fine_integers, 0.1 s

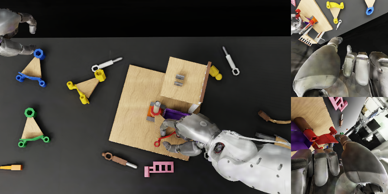R 332 -19 87, -19 67 -71, -98 -19 8, 17, tips -46 -81 194, -43 -104 193, -26 -77 96, -8 -80 90, 10 -86 79. L 565 331 251, 3 -26 -96, 99 12 0, 30, tips -48 76 194, -46 114 194, -25 79 99, -6 81 93, 14 87 84. Camera 260 33 1030, 20 0 -98, 2 -100 0
33217,-1927,8698,-19600,16654,8712,1654,-4642,-8132,19366,-4255,-10376,19297,-2644,-7714,9574,-827,-8006,9021,994,-8625,7911,56483,33058,25065,19427,21918,-2584,3037,-4775,7591,19397,-4605,11421,19430,-2479,7942,9859,-557,8110,9312,1384,8676,8356

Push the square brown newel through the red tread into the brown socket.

33580,-2553,9553,-19557,16629,8672,2003,-4642,-8132,19366,-4255,-10376,19297,-2645,-7714,9573,-829,-8010,9017,989,-8634,7904,56485,33048,25070,19437,21908,-2602,3211,-4768,7632,19386,-4603,11415,19429,-2476,7938,9865,-556,8110,9313,1384,8676,8356
